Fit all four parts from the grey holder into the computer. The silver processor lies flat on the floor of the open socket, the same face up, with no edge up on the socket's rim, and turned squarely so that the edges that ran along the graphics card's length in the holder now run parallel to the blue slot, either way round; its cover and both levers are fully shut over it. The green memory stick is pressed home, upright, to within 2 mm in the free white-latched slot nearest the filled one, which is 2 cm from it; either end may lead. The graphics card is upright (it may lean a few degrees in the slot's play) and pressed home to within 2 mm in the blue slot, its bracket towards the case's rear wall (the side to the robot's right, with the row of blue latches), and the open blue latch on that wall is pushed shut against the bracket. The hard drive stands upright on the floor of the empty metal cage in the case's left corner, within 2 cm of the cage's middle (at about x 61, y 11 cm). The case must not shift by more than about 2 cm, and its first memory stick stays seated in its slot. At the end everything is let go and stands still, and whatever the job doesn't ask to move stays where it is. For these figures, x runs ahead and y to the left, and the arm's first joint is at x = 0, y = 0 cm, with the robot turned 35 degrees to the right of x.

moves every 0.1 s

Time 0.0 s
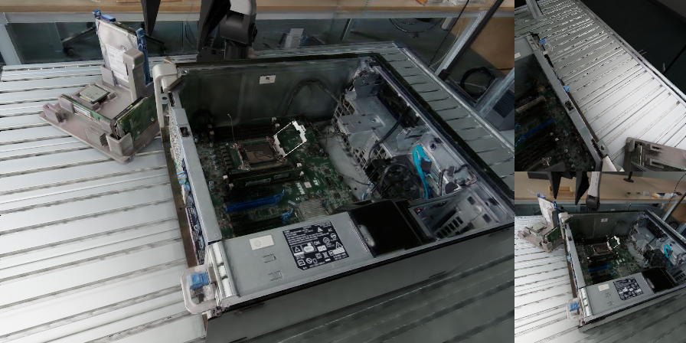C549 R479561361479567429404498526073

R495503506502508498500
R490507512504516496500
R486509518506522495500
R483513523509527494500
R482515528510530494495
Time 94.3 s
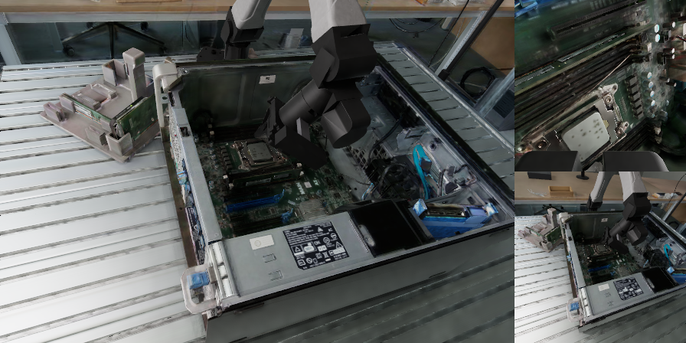C549 R516614373448586500414448503000

R509503500498500496500
R509504500498500495500
R509503500498500495500
R509503500498500495500
R509503500498500495500
R509503500498500495500
R509503499498501495500
R509486499494501495500
R510469499491501494500
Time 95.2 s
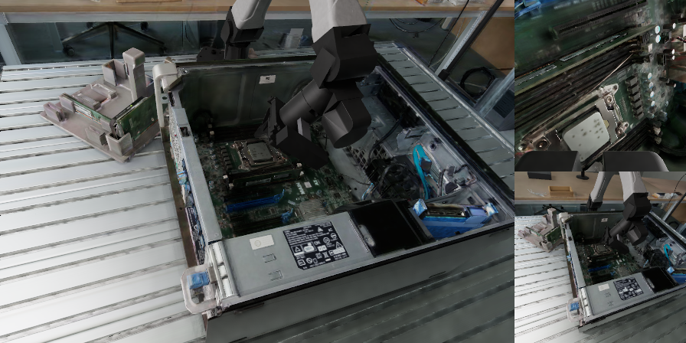C549 R516614373448586499414448502000

R507448495485505493500
R505428491479509492500
R500420488476514492514
R496419487476517493505
R486430490478520495505
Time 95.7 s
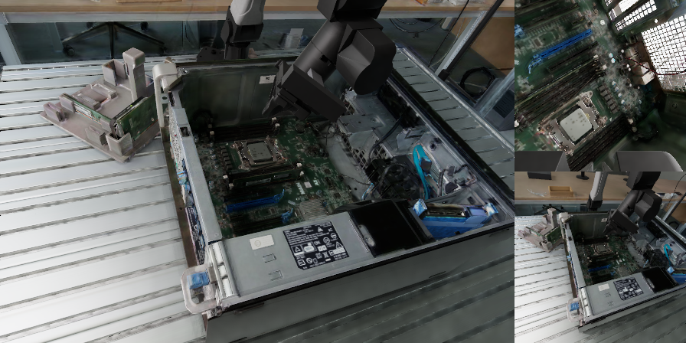C549 R517593367455588483411459522004

R478441493480522497500
R474450495481523498507
R472453494480523498507
R472455492478522498507
R470457491477522498505
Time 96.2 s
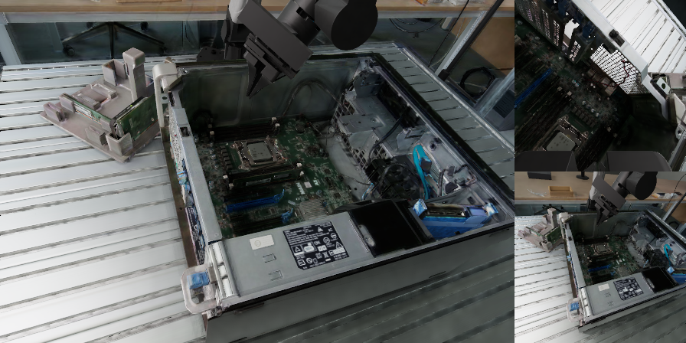C549 R507582363452585479420467551003

R467459491478524498506
R465461490478525498505
R462464491480526499507
R459467495482526499505
R457470498483526499506
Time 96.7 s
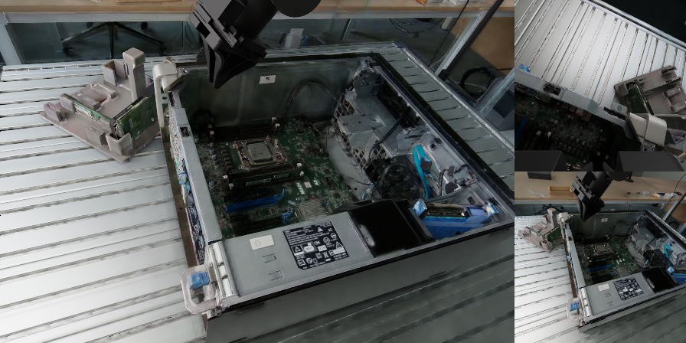C549 R492575359446582481440478577011

R456473502485527499500
R471477503488519500500
R472479504489519500505
R468482506490520500505
R473483506491517500500
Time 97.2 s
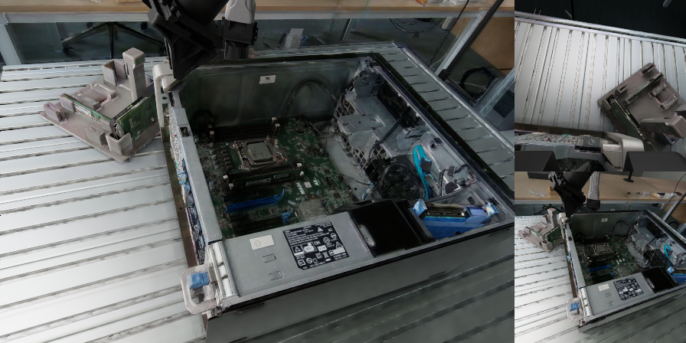C549 R477573360442580487462487591017

R467486508491519500505
R466488508492520500500
R473489506492517500500
R468491506492519500500
R466494505492520499500
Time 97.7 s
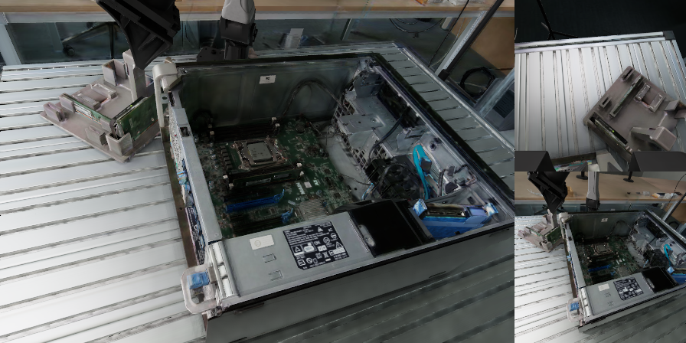C549 R464573364440580496483492598021

R471494503492517499500
R468497505493518499506
R469498505492519498506
R473498502493517498500
R471502505493518497500
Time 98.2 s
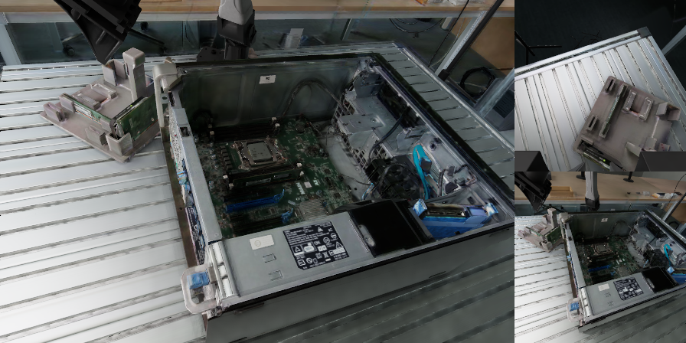C549 R449575368441581508506494600027

R471505508493519496500
R476505508493517495500
R475508510493517495500
R476510511494517495500
R478512510494517495500
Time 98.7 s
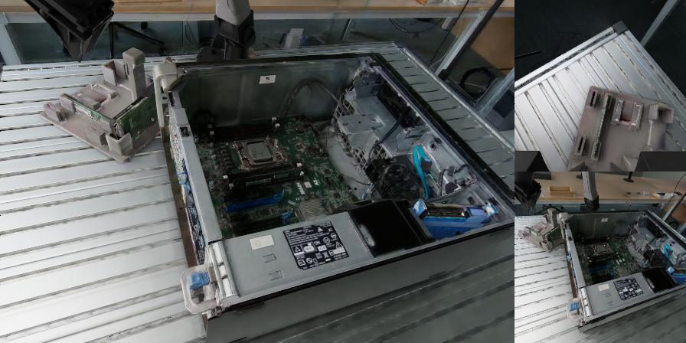C549 R437581375449584519527495596027

R478520510494517495500
R480525509494516495500
R483528507494514496500
R489523503495510497500
R495523497495507498500
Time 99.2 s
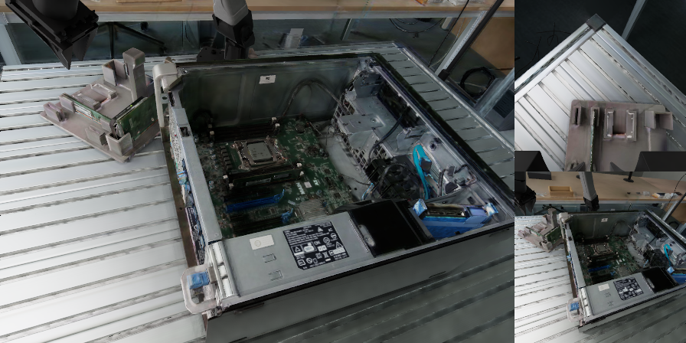C549 R430590382457586527543493590027

R499520493495504500500
R500520492495503500500
R500518493495503500500
R499514492494503501500
R498511493495503501500
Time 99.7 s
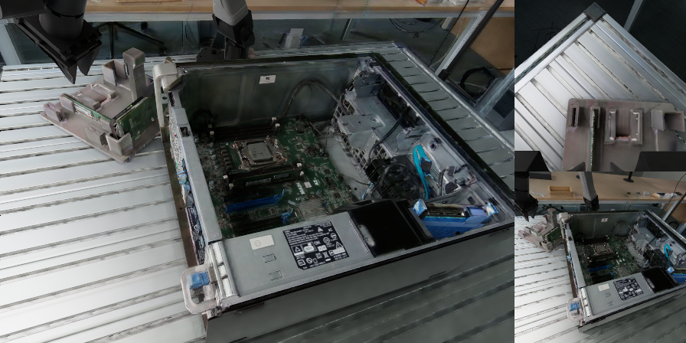C549 R430598382458587527543493590027

R499509493495503501500
R498508493495503501500
R499509495496503500500
R500509496496504500500
R500507496496503500500
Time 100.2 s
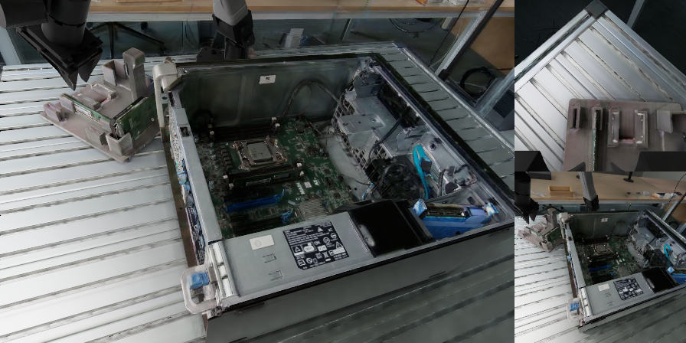C549 R429601382457587526544495590027

R501505496496503499500
R501502495497503499500
R500501495497503500500
R500500495497503500500
R500499495496503500500
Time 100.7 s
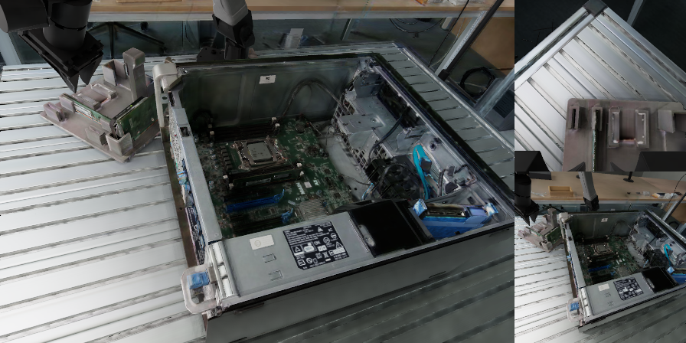C549 R429602381458587526545495589027

R501499496497502500500
R500499496497502500500
R500499498
R500498498
R499498499
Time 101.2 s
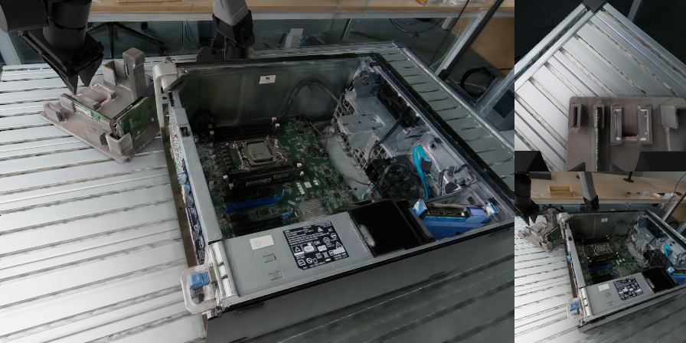C549 R429603381459588524547498588027

R499498500
hold
R499498500
hold
R499498500
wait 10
R500511499
R501520499
R502528500501501500500
R505532503502501498500
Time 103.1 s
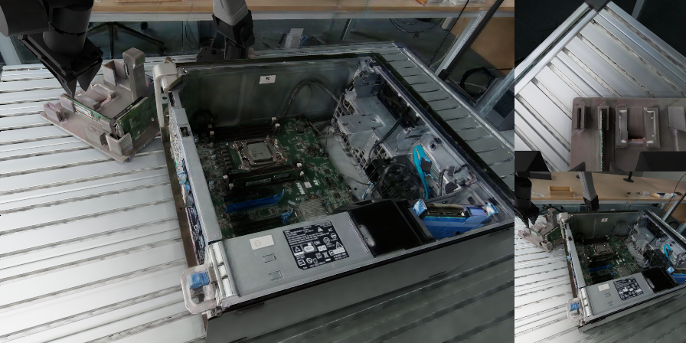C549 R428605380457587523547500588027

R505529503503501498500
R505529503502502498500
R506528503503502498500
R507527504503502498500
R507526504503501498500
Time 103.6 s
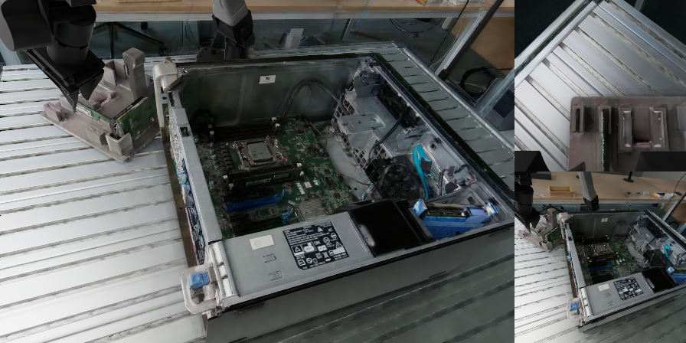C549 R428610379457587522548501588027

R507523505503501498500
R507523505503501498500
R506524505503501498500
R507523506504501497500
R508521506504501497500
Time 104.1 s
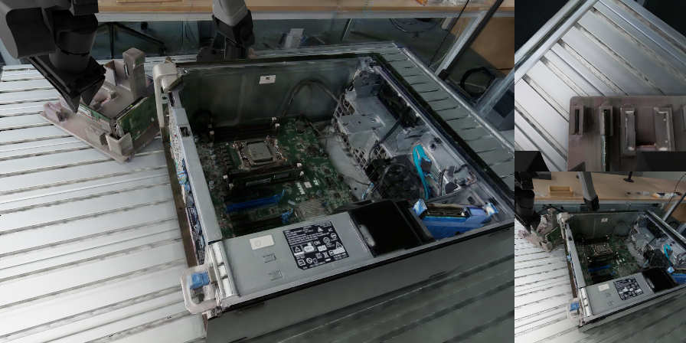C549 R428613379457587522548502588027

R508518506504501497500
R508516506504501498500
R508516507504501497500
R508515507504501497500
R507514507504501498500
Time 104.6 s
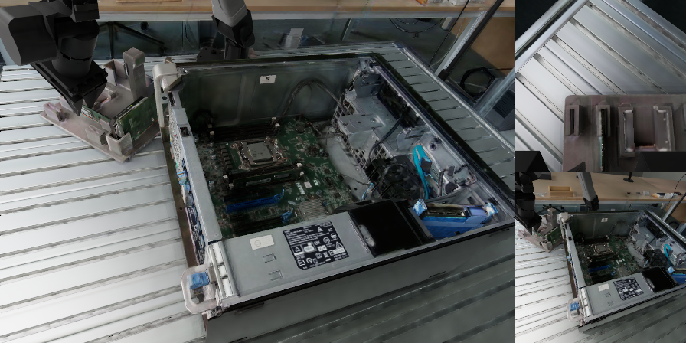C549 R429616380458588524549499587027

R505508505
R502503502
hold
hold
hold
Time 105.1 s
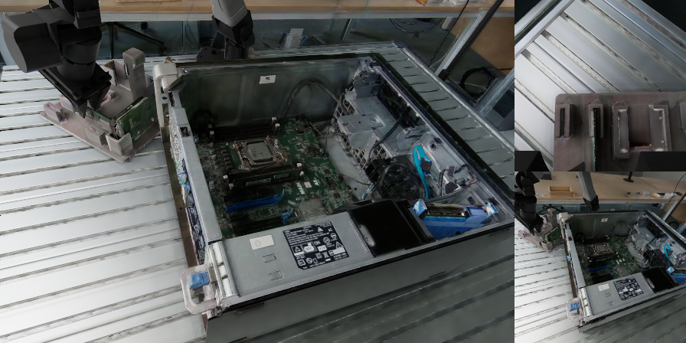C549 R430618381459588526550497587027

hold
hold
hold
hold
hold
R500499500499500500473
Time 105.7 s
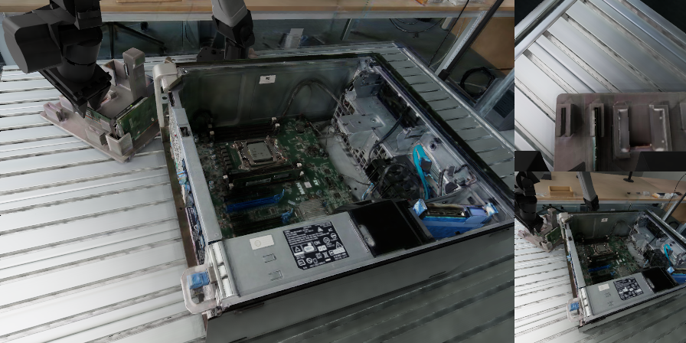C549 R430617381459587526549497587020

R500499500499500500473
R500499500500500499486
hold
hold
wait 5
R500496500
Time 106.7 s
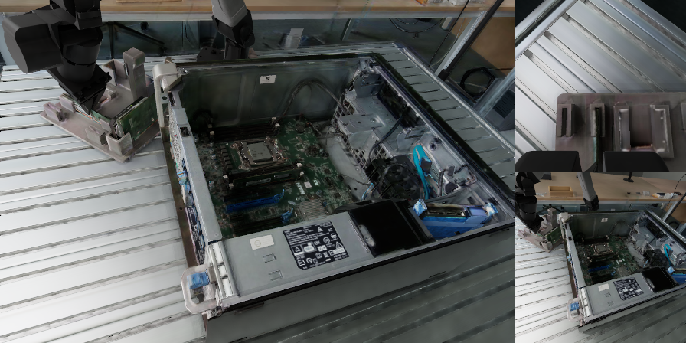C549 R430617381459587526549498587000

R500493500
R500490500
R501487500
R501484500
R501481500
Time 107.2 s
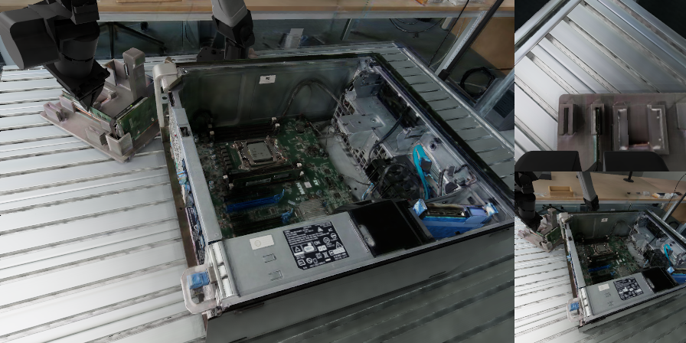C549 R430615381459587527549496587000

R500477500
R500474500
R500467500
R501462500
R501447500497499502500
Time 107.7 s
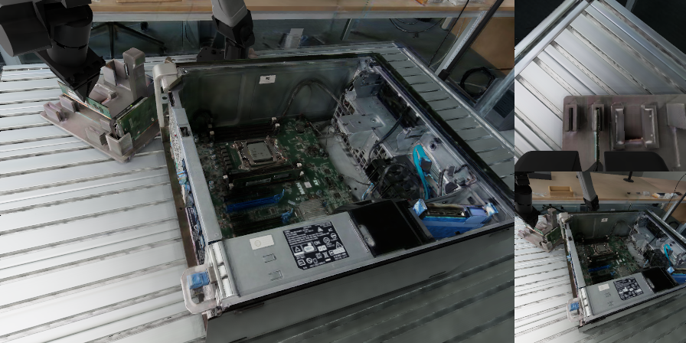C549 R429608380461588528549494587000

R502435500497499502500
R509426496495497503500
R516421493494494504500
R532426487493489505500
R544432480492485506500
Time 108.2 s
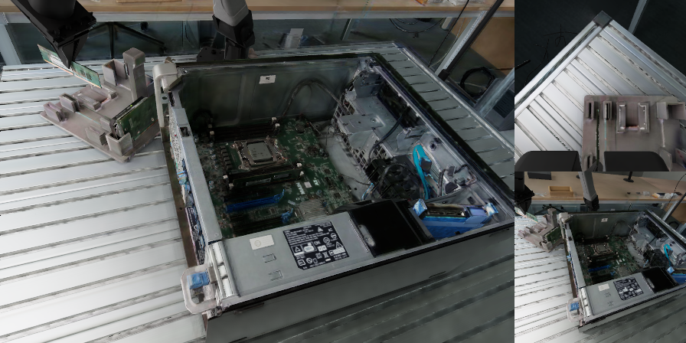C549 R432586375455587521544502590000

R553440476490482506500
R554443474489481506500
R548452478489483505500
R543460481488485505500
R541467485489486504500
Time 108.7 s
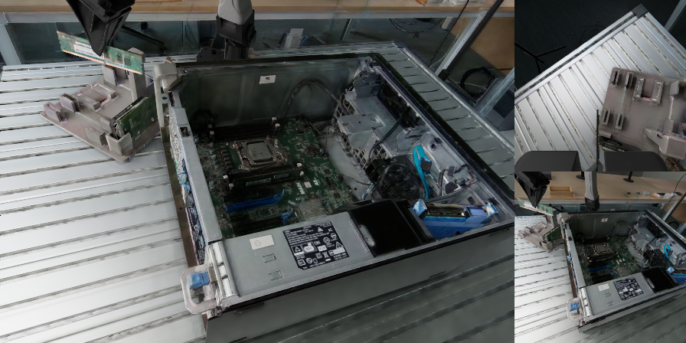C549 R451571364447585500522513597000

R529475491491490503500
R530481491493490501500
R534486490494489500500
R542486487495487499500
R535486491495489499500
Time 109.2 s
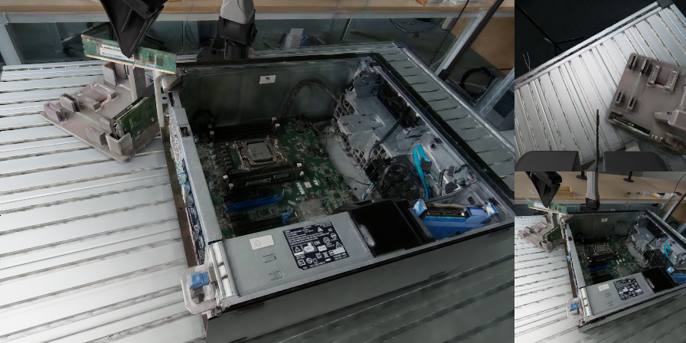C549 R464567358448585489508517598000

R535486493495490498500
R536485494494491498500
R542484493494489498500
R535483494494491498500
R536483494492492498500
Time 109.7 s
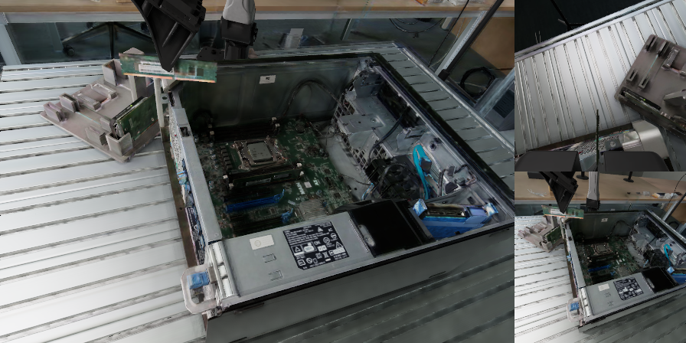C549 R477568354451586482495517598000

R536482493490492498500
R541481491489491498500
R534482492489492498500
R534485491491492497500
R535487489493492497500
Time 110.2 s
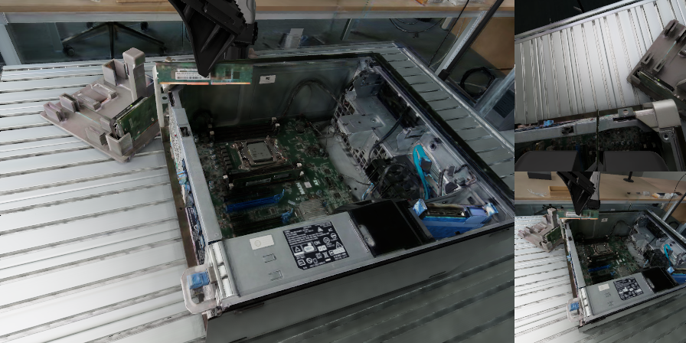C549 R491566351456586474483520596000

R542489486494491497500
R535489487495493497500
R534500489498494496500
R533512494501494497500
R539518495502493497500
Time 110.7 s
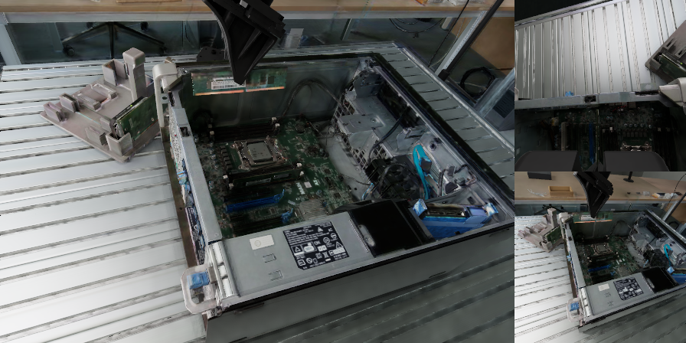C549 R504565347461586467472524593000

R533514496501495497500
R528524499504497497500
R523533500506499498500
R525542502508499499500
R522533500506499499500
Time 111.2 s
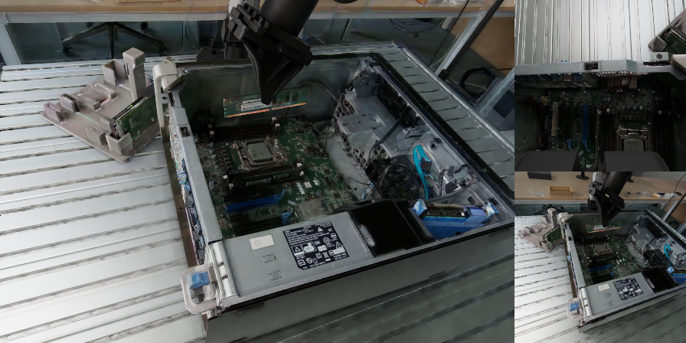C549 R515575349463589472467515593000

R519533498505500499500
R515535497506501499500
R514539499507501500500
R513545499508500500500
R511543499507500500500
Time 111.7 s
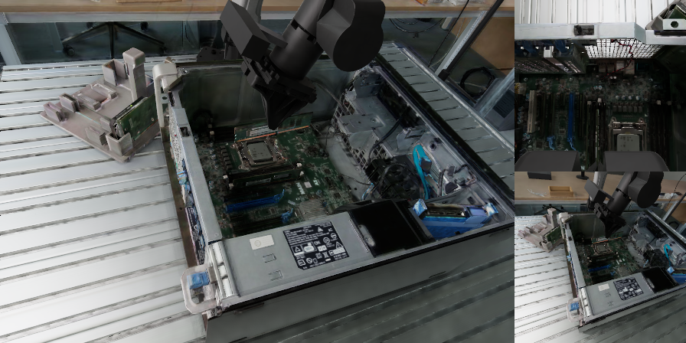C549 R519588350461591484466503594000

R508538497505501500500
R507526495
R507522495
R507520496
R506521496
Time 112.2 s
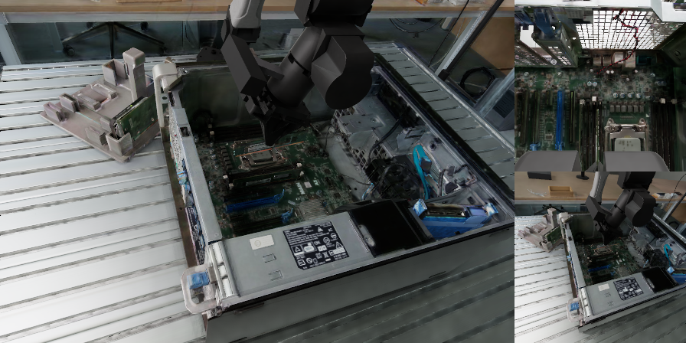C549 R519597350460591489467497594000

R506519495497500498500
R506516494497500498500
R506515494497500498500
R506515495497500498500
R506516496
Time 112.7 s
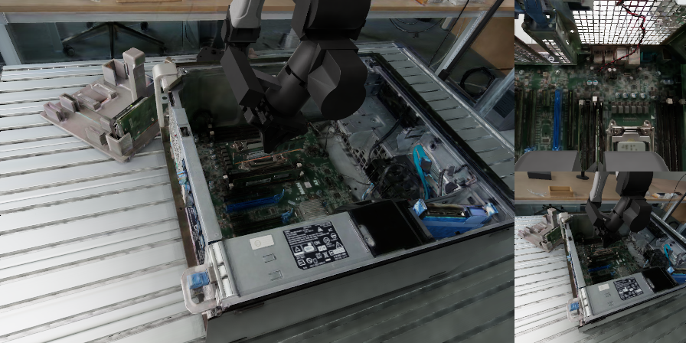C549 R519601350460591488467498594000

R506515496
R506512496
R506510496
R505509497
R505508498
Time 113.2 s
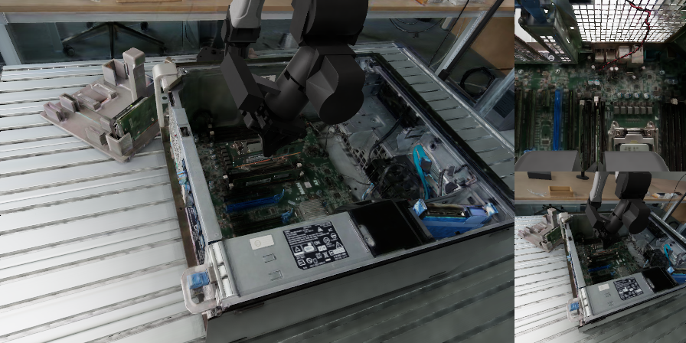C549 R519603349460591487467499594000

R505508498
R505506499
R504504499
R502502499
hold
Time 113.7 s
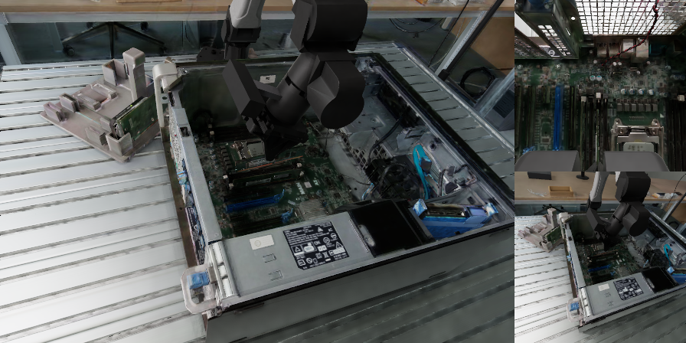C549 R520605349462591486467500594000

hold
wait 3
R499502500
R499505500
R499508500
R499510499
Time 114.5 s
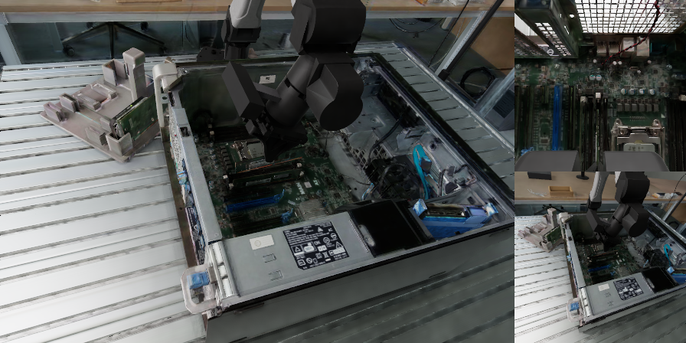C549 R520606349462591487467500594000

R499510498
R499510497
R499507498
R499504498
R499502498
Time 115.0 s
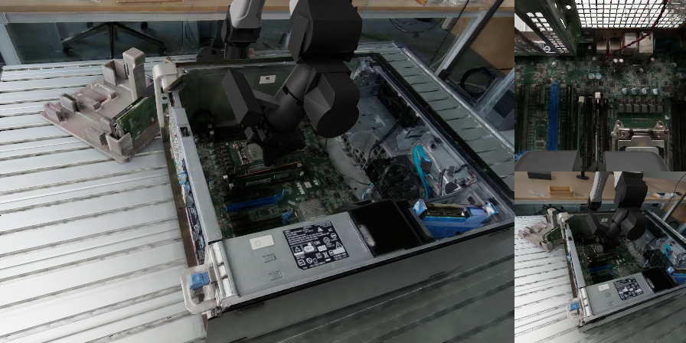C549 R520609349462591487467500594000

R499501498
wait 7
R496500499
R492499498500502500500
R491500498
R490499499
R493500500
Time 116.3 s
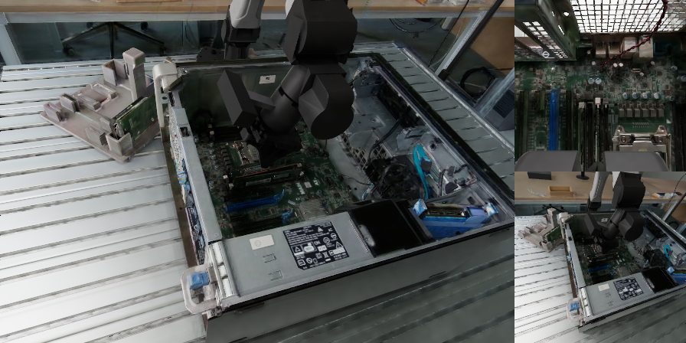C549 R519609348461591487469501595000

R496500501
R497500502501500500500
R497499503
R497499503
R497499504502500501500
R496499504
R496499505
R496499504
R496499502501501500500
R496499501
R497499500
R497499499500500500500
R498498498
R498497498
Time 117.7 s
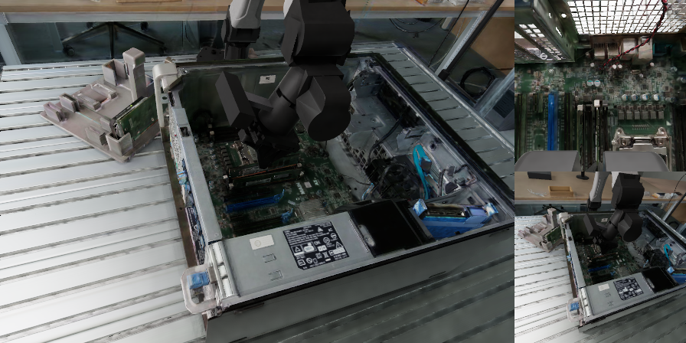C549 R518610348462591487470500595000

R498497499
R499497499
R498497499
R498497499
R499497499
R499497499
R499497499
R499497499
R499497499
R499498499
R499497499
R500498499
R500498500
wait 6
R500499501500499500500
R499499501501498501500
hold
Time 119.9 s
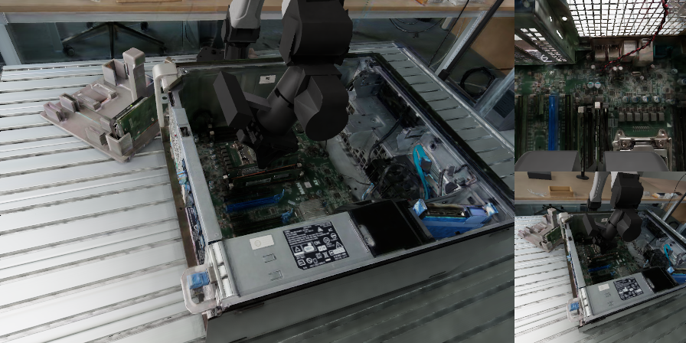C549 R518609348462592487469500595000

hold
R499501500
R499503500
R499505500
R499507500
R499508500
R499510500
R499511500
R499512500
R499513500
R499514500
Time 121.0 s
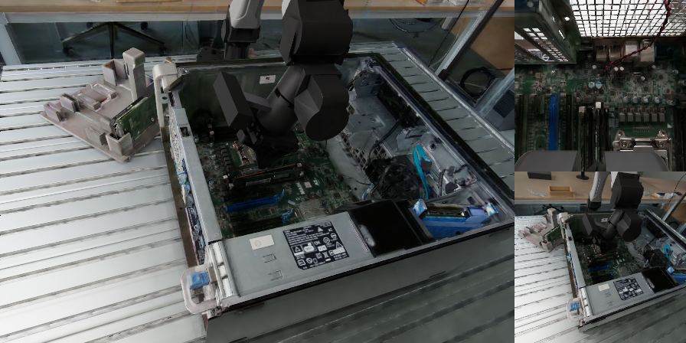C549 R518609348462591487468500595000

R499514501
R499514501
R499514501
R499513501
R499513501
R499511500
R499508500
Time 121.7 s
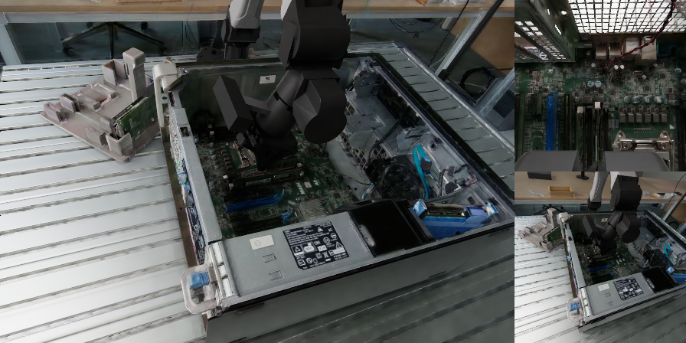C549 R518611348462592487468500595000

R499507500
R499506500
R499504500
R499502500
R499502501
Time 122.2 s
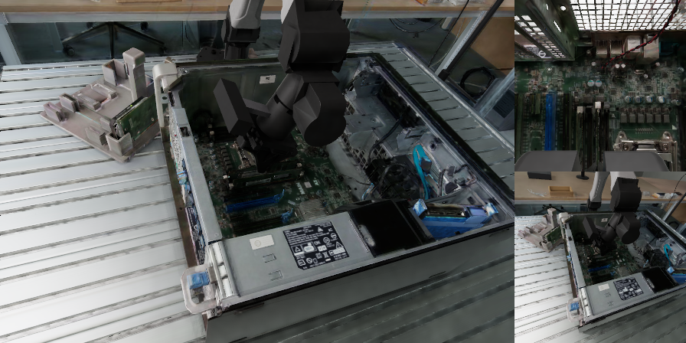C549 R518612348462591487468500595000

R499502501
R499502501500500500517
R499502501500500500517
R499501501500500500515
R502497500
R502494499
